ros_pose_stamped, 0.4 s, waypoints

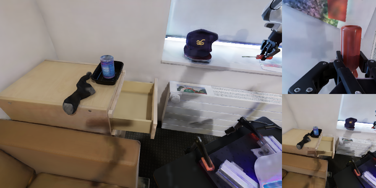R 468 -643 109, 6 -8 -99, -86 49 -9, 33. Camera 67 422 480, 67 -34 -66, -42 -91 5
pose: {position: {x: 0.4685, y: -0.6427, z: 0.1086}, orientation: {x: -0.501, y: 0.864, z: -0.051, w: 0.005}}
gripper: {position: 0.0326}

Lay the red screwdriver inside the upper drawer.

pose: {position: {x: 0.4631, y: -0.6356, z: 0.1187}, orientation: {x: -0.502, y: 0.864, z: -0.043, w: 0.006}}
gripper: {position: 0.0000}
